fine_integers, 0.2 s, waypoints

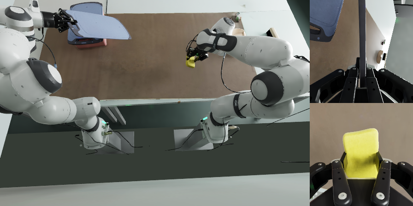R 374 -259 104, 4 35 -93, -14 -92 -36, 51. L 501 439 318, 42 -73 -54, 26 -47 84, 8. Camera -289 23 1041, 36 -2 -93, -4 -100 1
37384,-25893,10418,-27700,2085,-122,5119,50142,43894,31825,20809,5484,3108,842

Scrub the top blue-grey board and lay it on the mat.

37467,-25483,10224,-27505,2257,-385,1150,47038,38457,37719,23635,5293,1956,0
